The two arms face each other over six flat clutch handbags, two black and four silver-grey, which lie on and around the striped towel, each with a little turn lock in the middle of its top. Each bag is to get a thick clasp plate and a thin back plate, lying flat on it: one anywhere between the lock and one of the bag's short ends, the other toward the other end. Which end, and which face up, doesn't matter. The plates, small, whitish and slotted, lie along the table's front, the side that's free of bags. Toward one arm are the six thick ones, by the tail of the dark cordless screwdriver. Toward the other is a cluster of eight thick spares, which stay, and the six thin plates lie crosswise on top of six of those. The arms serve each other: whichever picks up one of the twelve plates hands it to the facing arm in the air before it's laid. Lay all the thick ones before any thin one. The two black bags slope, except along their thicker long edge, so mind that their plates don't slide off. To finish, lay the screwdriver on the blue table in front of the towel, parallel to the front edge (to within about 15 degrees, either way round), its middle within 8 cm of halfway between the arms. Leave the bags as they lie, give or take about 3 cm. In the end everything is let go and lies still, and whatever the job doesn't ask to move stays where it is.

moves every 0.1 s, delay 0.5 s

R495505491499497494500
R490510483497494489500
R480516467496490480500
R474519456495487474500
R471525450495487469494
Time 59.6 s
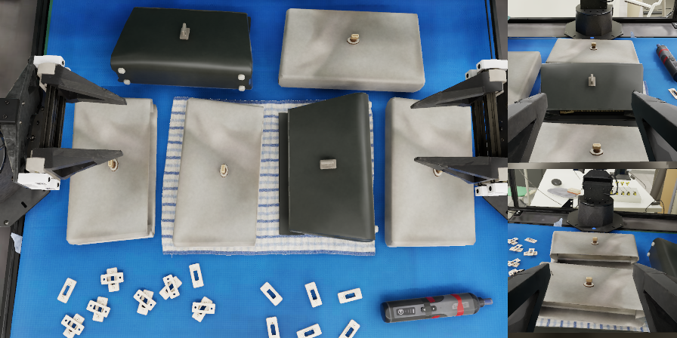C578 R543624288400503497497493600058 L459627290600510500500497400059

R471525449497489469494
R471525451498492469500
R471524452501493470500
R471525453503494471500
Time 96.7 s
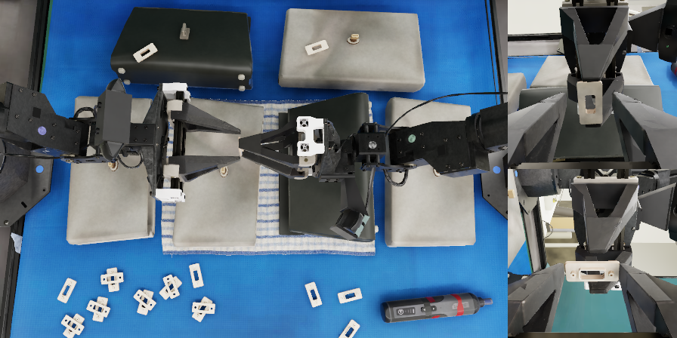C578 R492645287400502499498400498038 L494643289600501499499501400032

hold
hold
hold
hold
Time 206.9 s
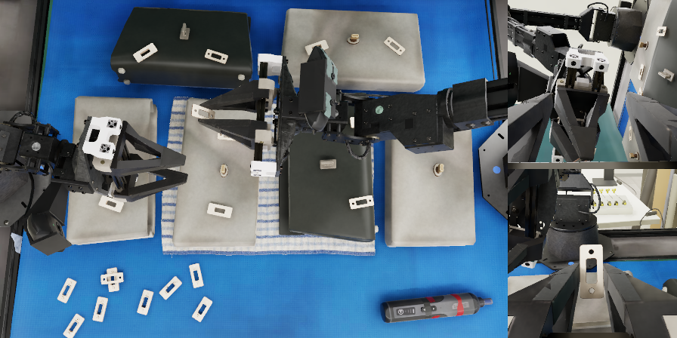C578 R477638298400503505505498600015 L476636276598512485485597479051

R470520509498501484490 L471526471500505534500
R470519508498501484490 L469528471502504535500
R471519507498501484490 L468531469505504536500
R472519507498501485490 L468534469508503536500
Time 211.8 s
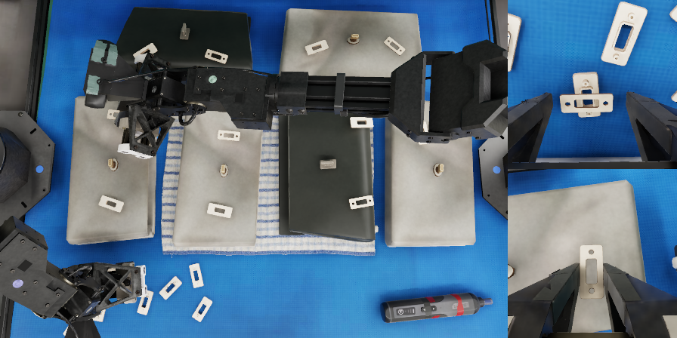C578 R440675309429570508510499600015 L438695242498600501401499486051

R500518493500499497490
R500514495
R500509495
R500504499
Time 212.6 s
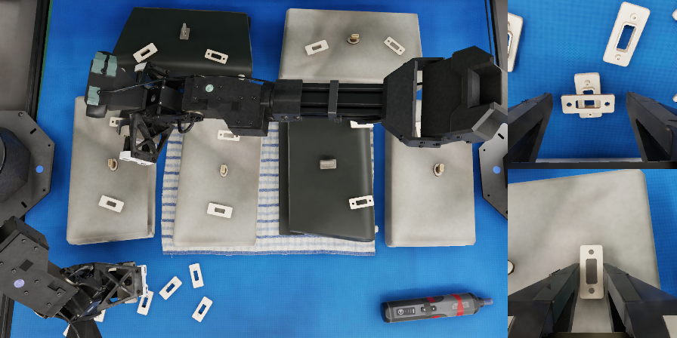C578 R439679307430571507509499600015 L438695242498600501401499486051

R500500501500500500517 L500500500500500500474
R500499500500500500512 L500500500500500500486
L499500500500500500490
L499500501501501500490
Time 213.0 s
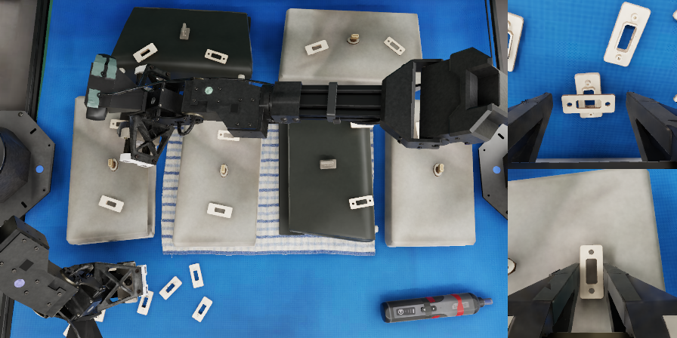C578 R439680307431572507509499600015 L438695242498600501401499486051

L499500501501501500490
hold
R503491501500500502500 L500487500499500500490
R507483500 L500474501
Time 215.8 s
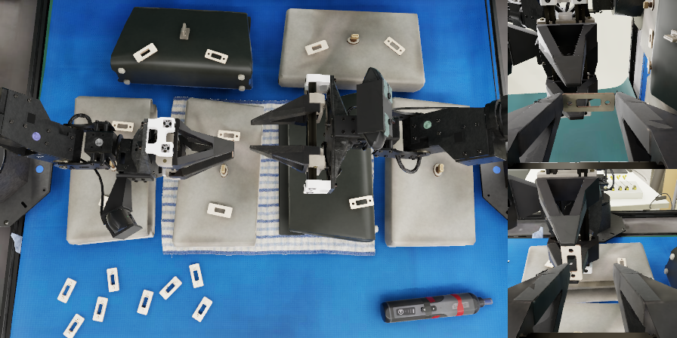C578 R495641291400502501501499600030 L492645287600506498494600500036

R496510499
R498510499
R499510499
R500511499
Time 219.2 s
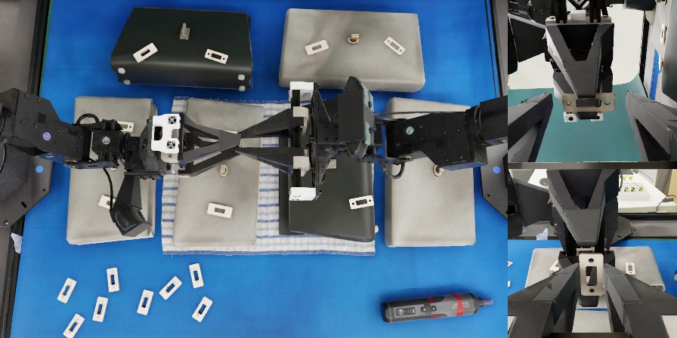C578 R490643289400503500500498600014 L494644288600503499497600501051

R548503491499498481490 L470491501477500502500
R551507489500497477490 L471491501474500503508
R550508489500497476490 L473492501473500503508
R548510490500497476490 L475493501473500503500
R547512490500497475490 L476494501473499503500
R546513490501497475490 L478494501473499503500
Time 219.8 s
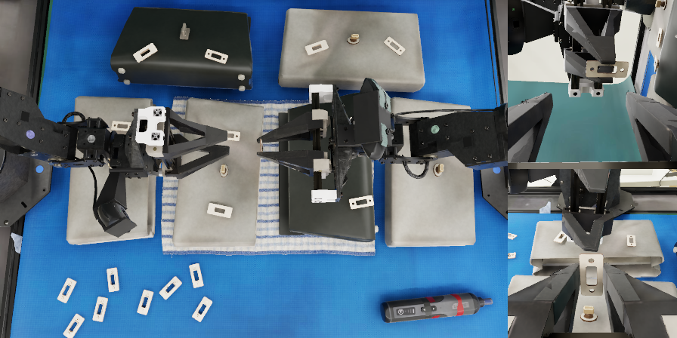C578 R500646288401516498498498600014 L488642288600502499498599486051

R547513490502496474490 L479494501473499503500
R548515489502495473490 L480495502473499504500
R549515489502495472490 L480494501473499503500
R549513488502494472490 L481495501473499503500
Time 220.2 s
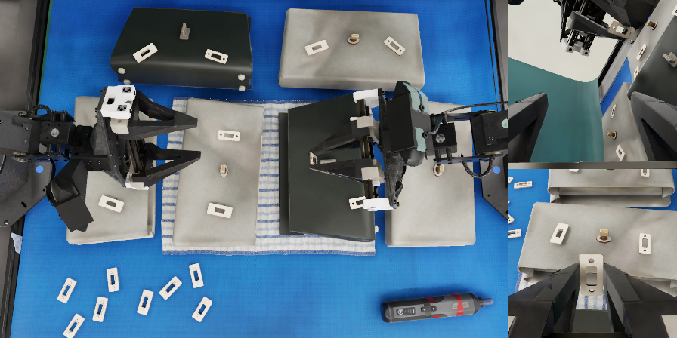C578 R517649285410544495494499600014 L479638288600504499496588453059

R549512487503493471490 L482496501473499504500
R551514487505492470490 L483497502474499504500
R553515486506491469490 L484495503474498504500
R553520487507489468490 L484496504474497504500
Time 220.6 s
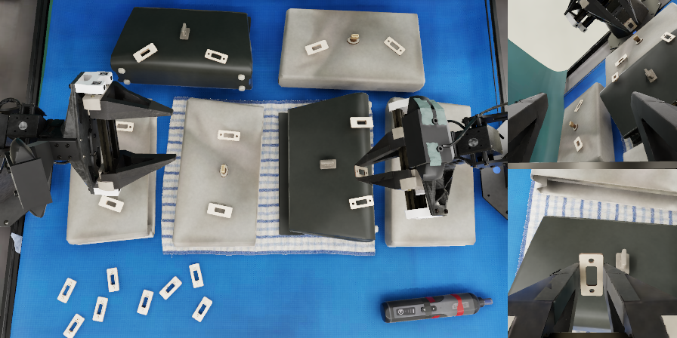C578 R535656281430571493489499599014 L472633289600505499496566425059

R553524487508488468490 L484495503474498504500
R541527490507489474490 L487496502478498503500
R530529493506491481490 L491497502483498503500
R517520498504496489490 L496500502491499503500
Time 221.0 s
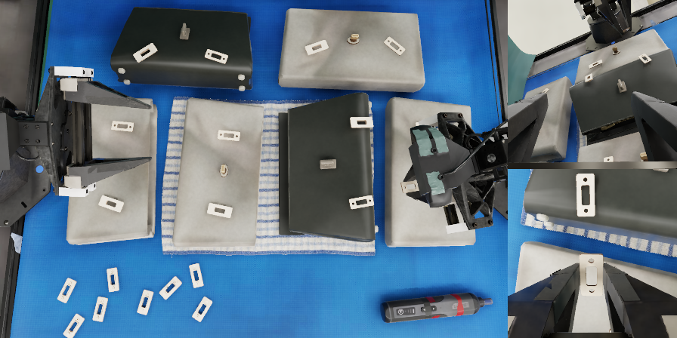C578 R554662277462592493479499598014 L466629289600506498497534406059

R508510500502498494490 L500500502497499502500
R503504501 L502499502
R502503501 L502500502
R502502501 L502500502
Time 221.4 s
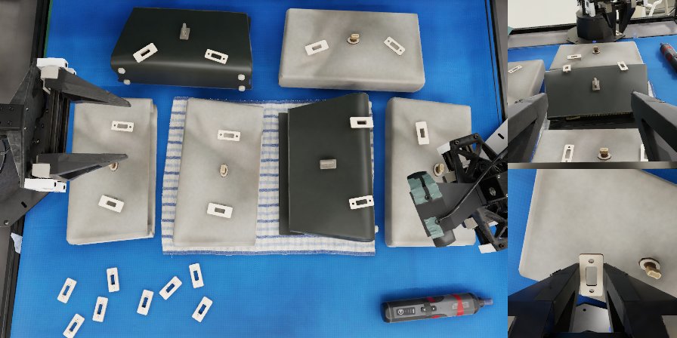C578 R570669273493600498467500594014 L461627289600508499498506400059

R502502501 L503499502
R501501501 L502499501
L502500501
hold
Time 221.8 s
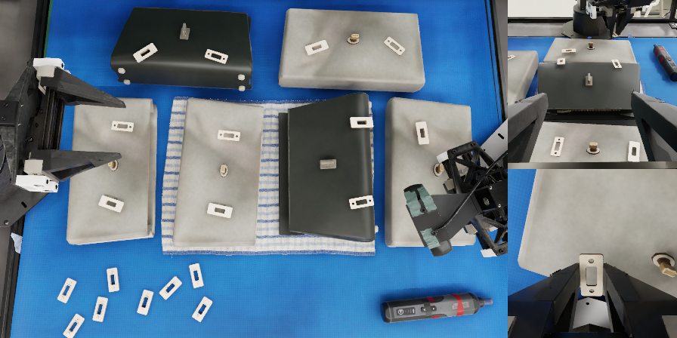C578 R573673273500600501463500593014 L459627289600509499499497400059

hold
hold
hold
hold
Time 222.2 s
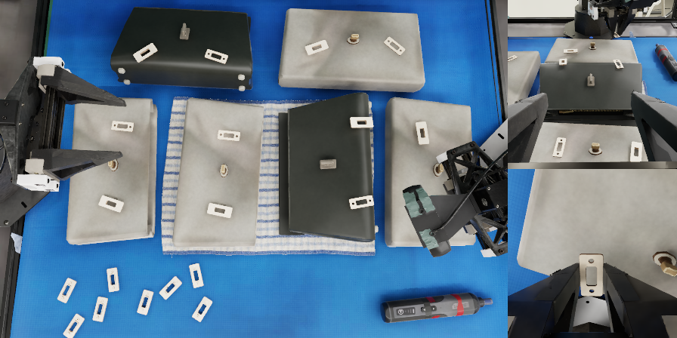C578 R574674273502600501463500593014 L459627289600510500500498400059

R495505501500502501490
R491512504500504501490
R491515503500504500490
R494516501
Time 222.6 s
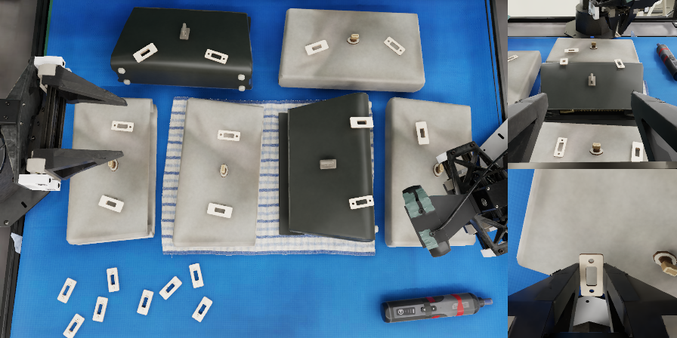C578 R574674273503600501463500593014 L460627290599510500500498400059

R497513498500500500490
R499510497
R500506498
R501503499
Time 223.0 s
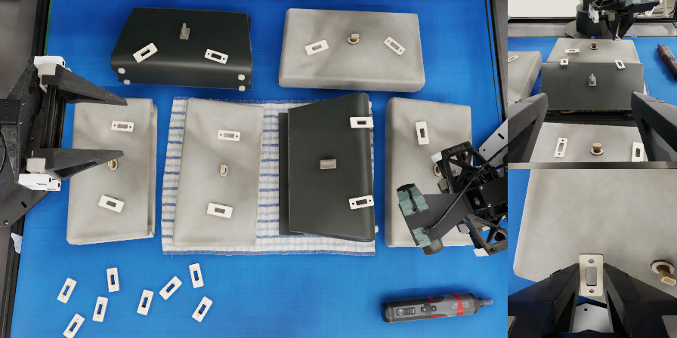C578 R572676273502600501465500594014 L460627290600510500500498400059

R502502499500499500518
R502501499500499500518
R502501499500499500513
R502501499
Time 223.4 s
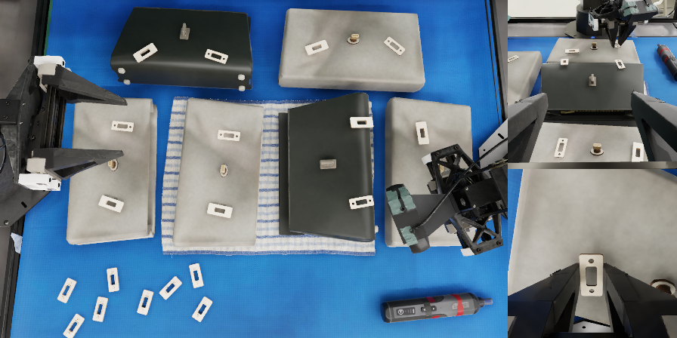C578 R570680273502600501466500594014 L460627290600510500500498400059

R502501499
hold
hold
R499487499
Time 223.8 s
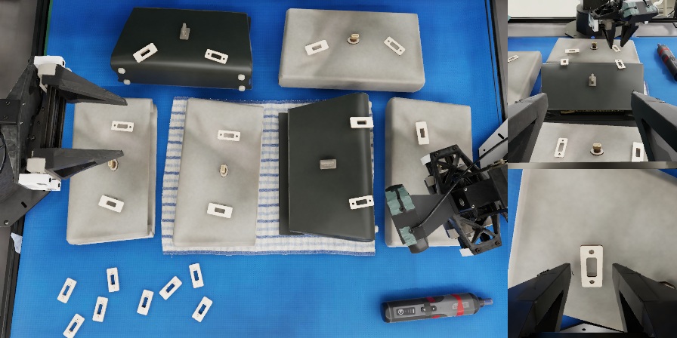C578 R570680273502600501466500594029 L460627290600510500500498400059

R500475499
R498462482500502500500
R495454466500503502500
R495472446500506502529
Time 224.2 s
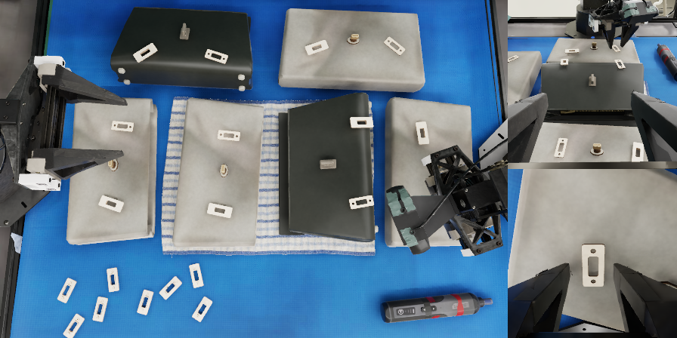C578 R571681273502600501465500594030 L460627290600510500500498400059

R495491436499509502529
R496513433499512501516
R495526435499514501500
R495530452499511501500
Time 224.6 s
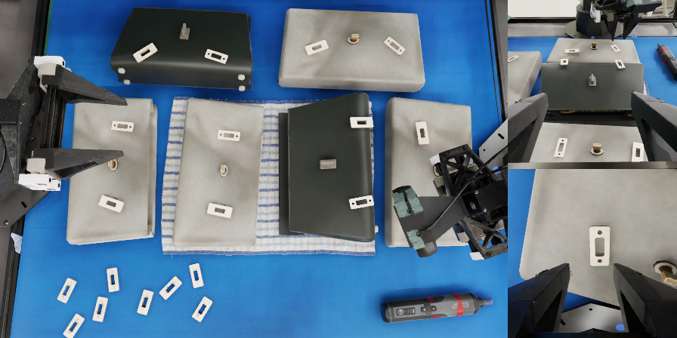C578 R572673270504600502467500594030 L460627290600510500500498400059

R495531468499507501500
R494518484499504501500
R495506492499503501500
R496499496
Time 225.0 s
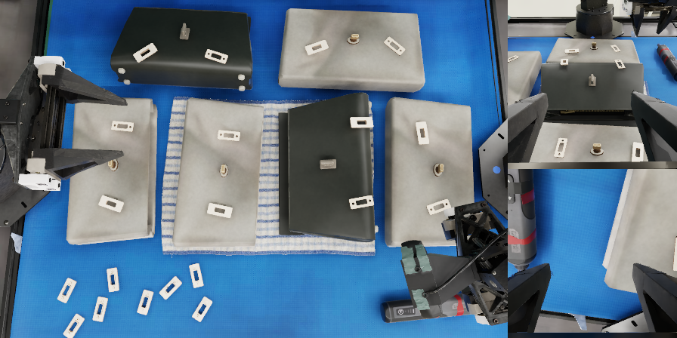C578 R571671252503600502477498597058 L460627290600510500500498400059

R496498496
R496497497
R496497497
R497497497
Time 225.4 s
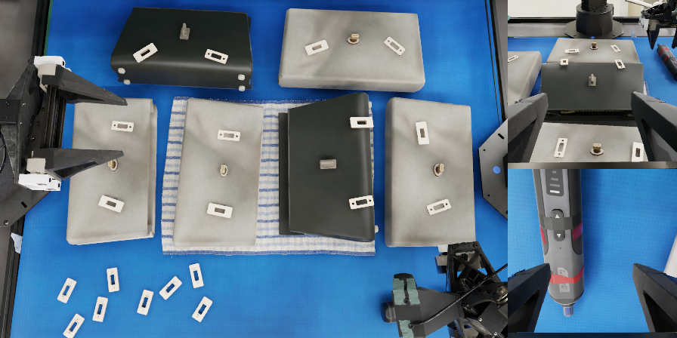C578 R571682240503600502487498599058 L460627290600510500500498400059

R498499498
hold
hold
hold
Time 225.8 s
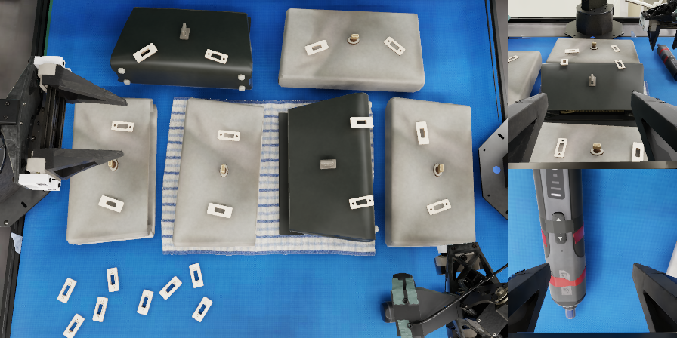C578 R571682239502600502488498599058 L460627290600510500500498400059

hold
R503503495500499500500
R506504490
R503512489
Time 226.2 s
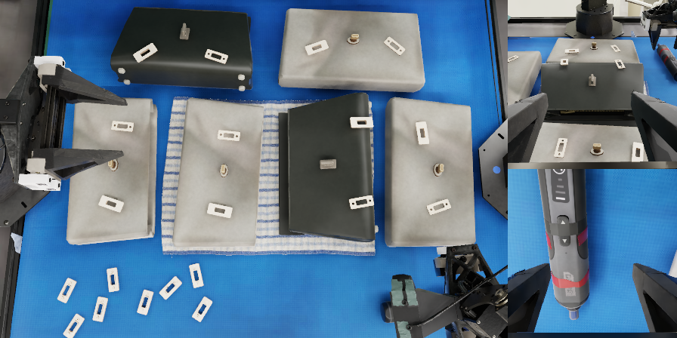C578 R570682239502600501488499599058 L460627290600510500500498400059

R498520490
R494522493
R494521494
R495516495
R496513496
R497507498
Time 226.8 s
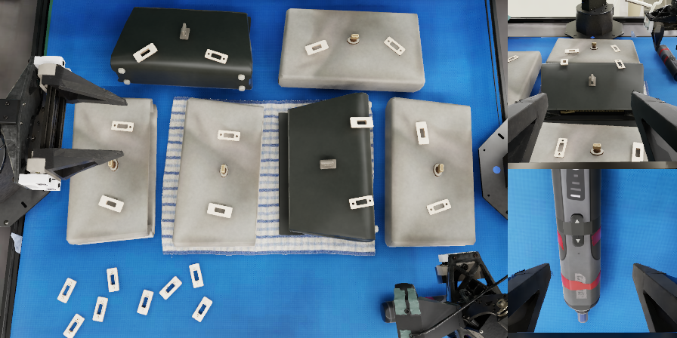C578 R572685236502600502487499599058 L460627290600510500500498400059

R499503499
R500501500500500500460
R500500500500500500460
R500500500500500500474
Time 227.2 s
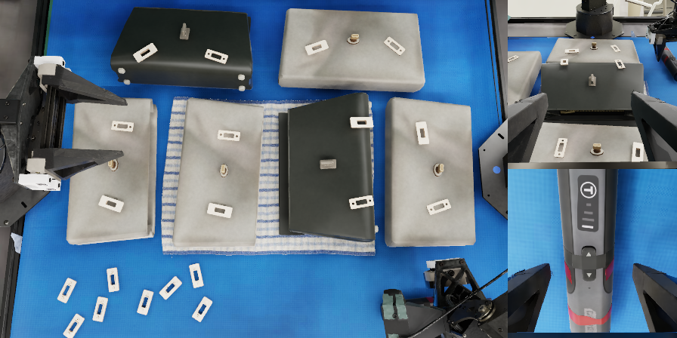C578 R570692234502600502487498599058 L460627290600510500500498400059

R500499500500500500487
R500499499500500500487
R500499500500500500487
hold
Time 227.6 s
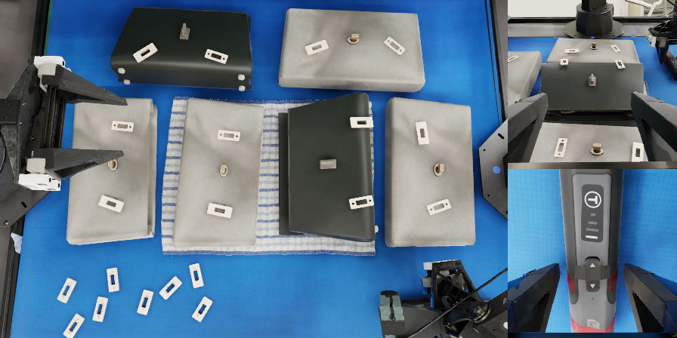C578 R570693234502600502487498599038 L460627290600510500500498400059

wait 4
R495491500
R490481500500501501490
R472474502499504501490
R454470503499507501490
R440474505499508501490
R438482507500507500490
R439490507500505500490
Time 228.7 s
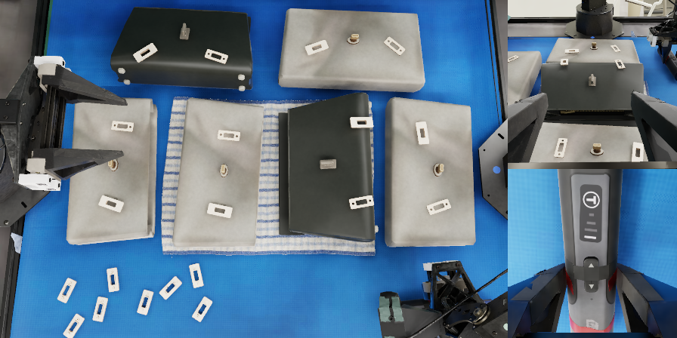C578 R569692233502600503487498599032 L460627290600510500500498400059

R438494507500504500490
R437497506500503501490
R437498506
R437502507
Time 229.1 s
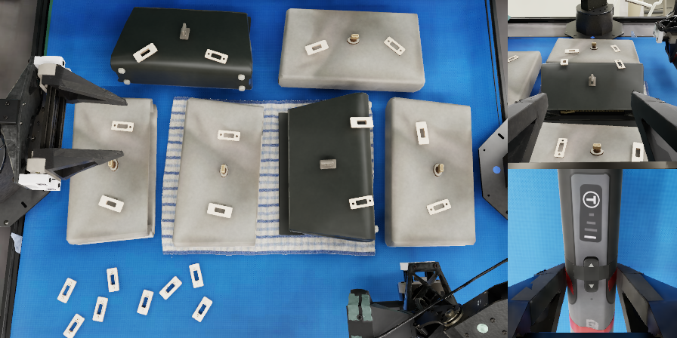C578 R557684233502600502493498600032 L460627290600510500500498400059

R437503506
R444507506
R451508506
R465513505
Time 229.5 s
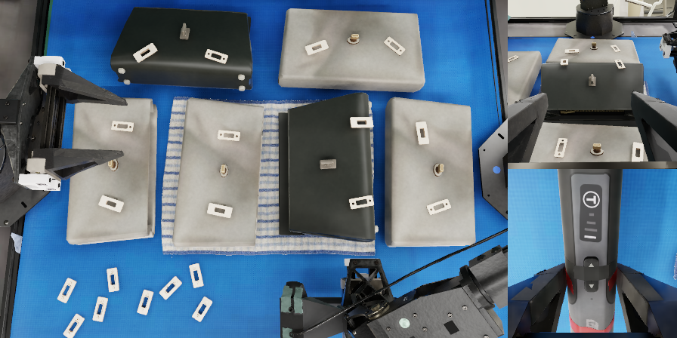C578 R533682234502600502498498600032 L460627290600510500500498400059

R475514505
R485512504
R490508502
R494504503
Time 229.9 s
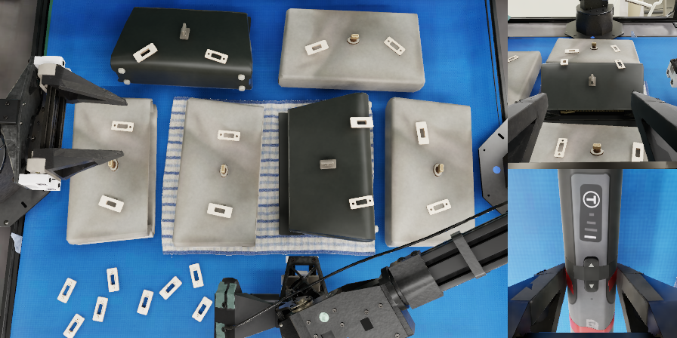C578 R513686235503600502499498600032 L460627290600510500500498400059

R495499502
R496499503
R496499503
R497499503
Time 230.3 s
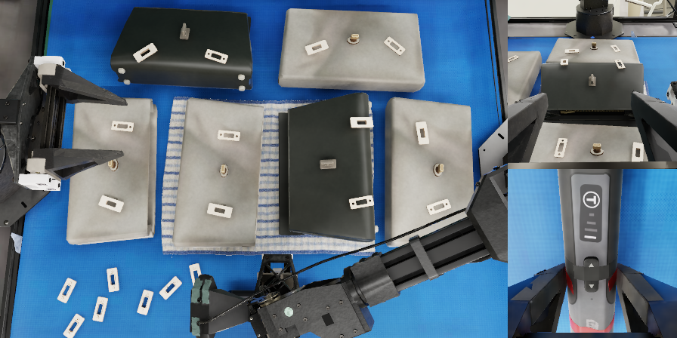C578 R506693235504600502499498600032 L460627290600510500500498400059

R497500503
R496499503
R497499503
R497499504
